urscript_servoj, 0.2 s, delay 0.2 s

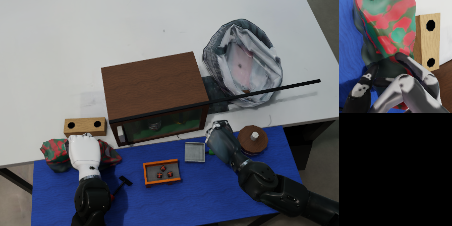R joints -39 -39 52 -14 -97 0 32, 511 -161 96, 48 -10 -87, 42 90 13, 30, tips -74 87 152, -81 138 161, -83 101 130, -110 121 131, -97 103 84. L joints -24 13 -11 -14 115 -2 -51, 504 258 84, 36 6 -93, 92 -19 35, 58, tips 66 86 156, 70 160 161, 74 111 130, 101 133 132, 88 112 84. Camera 140 38 957, 46 -5 -89, -11 -99 0
servoj([-0.6826, -0.6879, 0.9075, -0.2488, -1.6932, 0.0071, 0.5584]) # right
rq_move(163) # right
set_thumb([-0.074, 0.087, 0.152]) # right
set_index([-0.081, 0.138, 0.161]) # right
set_middle([-0.083, 0.101, 0.130]) # right
set_ring([-0.110, 0.121, 0.131]) # right
set_little([-0.097, 0.103, 0.084]) # right
servoj([-0.4254, 0.2246, -0.1857, -0.2430, 1.9985, -0.0358, -0.8912]) # left
rq_move(84) # left
set_thumb([0.066, 0.086, 0.156]) # left
set_index([0.070, 0.160, 0.161]) # left
set_middle([0.074, 0.111, 0.130]) # left
set_ring([0.101, 0.133, 0.132]) # left
set_little([0.088, 0.112, 0.084]) # left

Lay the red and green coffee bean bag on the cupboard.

rq_move(147) # right
set_thumb([-0.074, 0.088, 0.152]) # right
servoj([-0.5696, 0.1510, -0.1796, -0.1616, 2.0904, -0.0769, -1.1777]) # left
rq_move(68) # left
set_thumb([0.066, 0.087, 0.156]) # left
